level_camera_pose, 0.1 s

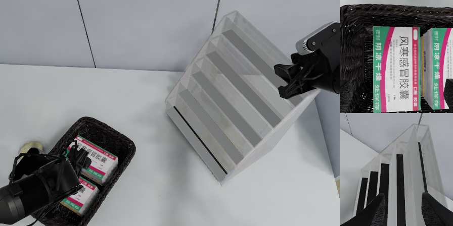R 263 491 407, -38 61 70, 83 -12 55, 40. L -224 725 225, -25 93 27, 50 -11 86, 97. Camera 897, 3 86 50, 100 -4 0
R566623352462561570583488555040 L444681306475593527550489586097

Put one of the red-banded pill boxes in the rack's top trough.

L443688308477595520550494587089
